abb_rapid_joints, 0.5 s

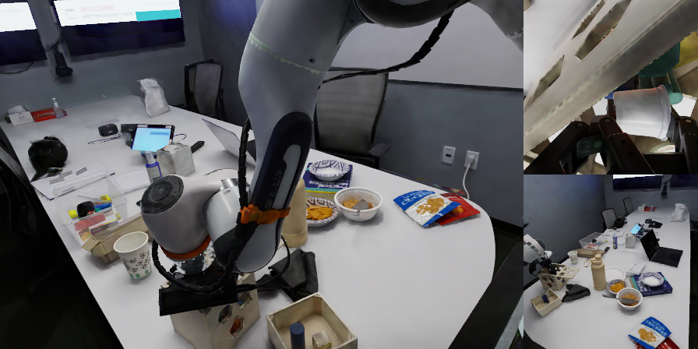R joints 31 43 1 -109 -45 149 106, 542 296 77, 23 -24 -94, 60 80 -6, 44. Camera 37 523 613, 71 -56 -43, -65 -75 -10
MoveAbsJ [31.0,42.6,1.1,-109.1,-44.5,148.9,106.4], vmax, fine, tool0;
g_MoveTo 44.4;

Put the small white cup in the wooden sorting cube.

MoveAbsJ [31.0,42.8,1.0,-108.8,-44.5,148.9,106.4], vmax, fine, tool0;
g_MoveTo 9.3;
